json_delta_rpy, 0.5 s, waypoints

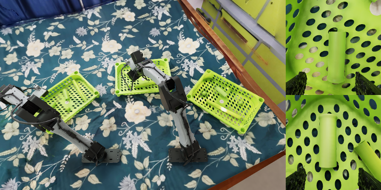R 492 64 64, 38 35 -86, 69 -72 1, 60. L 272 590 71, 27 -8 -96, -42 -91 -4, 59. Camera -154 -15 966, 48 2 -88, 0 -100 -2

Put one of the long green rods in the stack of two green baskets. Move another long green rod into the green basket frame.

{"right": {"position": {"x": 17.9, "y": 26.5, "z": -41.4}, "rotation": {"roll": 1.6, "pitch": -1.5, "yaw": 3.6}, "grip": 0.63}, "left": {"position": {"x": 10.9, "y": -11.4, "z": -53.7}, "rotation": {"roll": -0.8, "pitch": 0.4, "yaw": -1.9}, "grip": 0.61}}
